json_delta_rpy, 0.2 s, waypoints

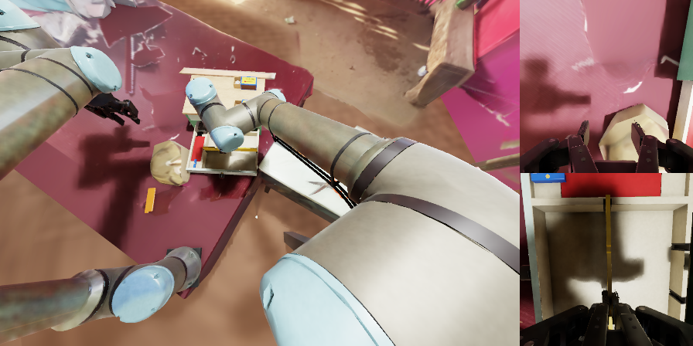R 491 116 74, 0 -6 -100, 99 -11 0, 5. L 554 487 188, 0 2 -100, 5 -100 -2, 56. Camera 180 -2 680, 30 -3 -95, -3 -100 2

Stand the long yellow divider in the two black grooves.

{"right": {"position": {"x": -0.7, "y": 2.1, "z": -1.3}, "rotation": {"roll": 0.7, "pitch": -0.1, "yaw": 0.0}, "grip": 0.00}, "left": {"position": {"x": 0.1, "y": 0.0, "z": 0.1}, "rotation": {"roll": 0.0, "pitch": -0.1, "yaw": -0.1}}}
